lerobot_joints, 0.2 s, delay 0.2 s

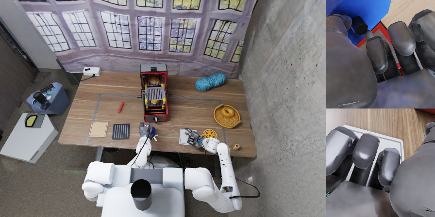R joints -79 -38 16 -118 102 -58 -41, 418 -220 69, 50 85 -17, 9 14 99, 54, tips -50 -133 238, -48 -199 239, -15 -137 142, 7 -135 145, 23 -142 130. L joints 67 20 47 -125 115 38 -53, 413 60 66, 20 16 -97, 95 20 23, 27, tips -37 145 230, -36 181 231, -12 139 145, 10 140 147, 28 145 133. Camera -161 -49 1350, 52 0 -86, 4 -100 2
{"right_j1.pos": -79.3, "right_j2.pos": -37.8, "right_j3.pos": 16.1, "right_j4.pos": -118.0, "right_j5.pos": 102.4, "right_j6.pos": -58.1, "right_j7.pos": -40.8, "right_grip.pos": 57, "right_thumb_x.pos": -50.1, "right_thumb_y.pos": -133.0, "right_thumb_z.pos": 237.7, "right_index_x.pos": -48.1, "right_index_y.pos": -199.4, "right_index_z.pos": 238.7, "right_middle_x.pos": -14.6, "right_middle_y.pos": -136.7, "right_middle_z.pos": 142.3, "right_ring_x.pos": 7.4, "right_ring_y.pos": -135.4, "right_ring_z.pos": 145.0, "right_little_x.pos": 23.1, "right_little_y.pos": -141.6, "right_little_z.pos": 129.7, "left_j1.pos": 67.2, "left_j2.pos": 19.5, "left_j3.pos": 46.6, "left_j4.pos": -124.9, "left_j5.pos": 115.1, "left_j6.pos": 37.6, "left_j7.pos": -53.1, "left_grip.pos": 28, "left_thumb_x.pos": -36.8, "left_thumb_y.pos": 145.4, "left_thumb_z.pos": 230.3, "left_index_x.pos": -35.6, "left_index_y.pos": 181.3, "left_index_z.pos": 230.7, "left_middle_x.pos": -12.3, "left_middle_y.pos": 139.2, "left_middle_z.pos": 144.7, "left_ring_x.pos": 10.2, "left_ring_y.pos": 140.3, "left_ring_z.pos": 146.7, "left_little_x.pos": 28.3, "left_little_y.pos": 144.8, "left_little_z.pos": 133.3}

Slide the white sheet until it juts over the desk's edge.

{"right_j1.pos": -79.3, "right_j2.pos": -37.5, "right_j3.pos": 15.1, "right_j4.pos": -117.0, "right_j5.pos": 99.7, "right_j6.pos": -57.6, "right_j7.pos": -38.5, "right_grip.pos": 61, "right_thumb_x.pos": -50.0, "right_thumb_y.pos": -133.1, "right_thumb_z.pos": 237.7, "right_index_x.pos": -48.0, "right_index_y.pos": -199.1, "right_index_z.pos": 238.7, "right_middle_x.pos": -14.6, "right_middle_y.pos": -136.7, "right_middle_z.pos": 142.3, "right_ring_x.pos": 7.4, "right_ring_y.pos": -135.4, "right_ring_z.pos": 145.0, "right_little_x.pos": 23.1, "right_little_y.pos": -141.6, "right_little_z.pos": 129.7, "left_j1.pos": 67.2, "left_j2.pos": 19.5, "left_j3.pos": 46.6, "left_j4.pos": -124.9, "left_j5.pos": 115.1, "left_j6.pos": 37.6, "left_j7.pos": -53.2, "left_grip.pos": 32, "left_thumb_x.pos": -36.6, "left_thumb_y.pos": 146.0, "left_thumb_z.pos": 230.1, "left_index_x.pos": -35.5, "left_index_y.pos": 181.1, "left_index_z.pos": 230.6, "left_middle_x.pos": -12.3, "left_middle_y.pos": 139.2, "left_middle_z.pos": 144.7, "left_ring_x.pos": 10.2, "left_ring_y.pos": 140.3, "left_ring_z.pos": 146.7, "left_little_x.pos": 28.3, "left_little_y.pos": 144.8, "left_little_z.pos": 133.3}
